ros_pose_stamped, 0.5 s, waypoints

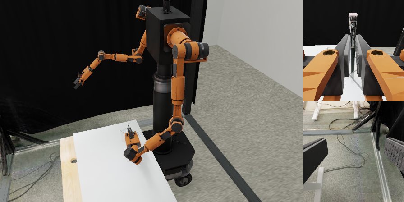R 612 -404 228, 74 -1 -67, 0 -100 0, 73. L 291 149 140, -7 -99 -16, -100 6 4, 7. Base. Camera 511 1368 1218, -24 -79 -56, -96 29 0
right_pose: {position: {x: 0.6116, y: -0.4038, z: 0.2277}, orientation: {x: 0.915, y: -0.001, z: 0.404, w: 0.003}}
right_gripper: {position: 0.0726}
left_pose: {position: {x: 0.2915, y: 0.1487, z: 0.1397}, orientation: {x: 0.529, y: -0.547, z: 0.434, w: 0.482}}
left_gripper: {position: 0.0066}
base: {forward: 0.0000, left: 0.0000, turn_left: 0.000}

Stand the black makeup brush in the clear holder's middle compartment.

right_pose: {position: {x: 0.6115, y: -0.4039, z: 0.2277}, orientation: {x: 0.915, y: 0.000, z: 0.404, w: 0.003}}
left_pose: {position: {x: 0.2928, y: 0.1492, z: 0.1206}, orientation: {x: 0.530, y: -0.542, z: 0.434, w: 0.487}}
left_gripper: {position: 0.0000}
